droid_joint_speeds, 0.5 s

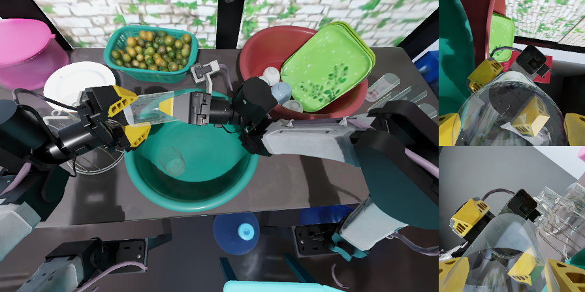R joints 41 114 60 65 -46 66, 303 111 243, 4 99 15, 55 11 -83, 59. L joints 1 61 29 22 59 -90, 287 170 246, 51 -85 -9, 16 0 99, 80. Camera 65 29 570, 39 -7 -92, -7 -100 4

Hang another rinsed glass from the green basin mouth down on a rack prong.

[0.00, 0.00, 0.00, 0.00, 0.00, 0.00, 0.50, -0.01, -0.01, -0.01, 0.00, -0.01, -0.01, 0.16]
